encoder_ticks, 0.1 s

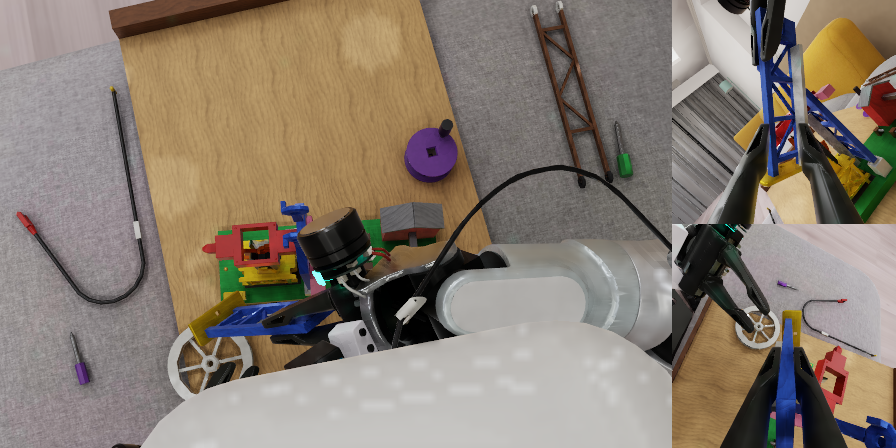R joints -59 -30 63 -28 43 29 51, 203 53 222, 7 75 -65, 88 26 39, 8. L joints 20 33 -24 -13 24 24 -38, 175 99 165, 76 -59 28, -26 -67 -70, 19. Camera 163 17 781, 19 -4 -98, -20 -98 0
1375,1701,2767,1726,2536,2381,2630,8,2275,2418,1775,1901,2325,2320,1618,19

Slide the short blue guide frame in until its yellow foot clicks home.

1360,1689,2824,1739,2463,2407,2563,0,2308,2412,1769,1870,2349,2311,1692,20
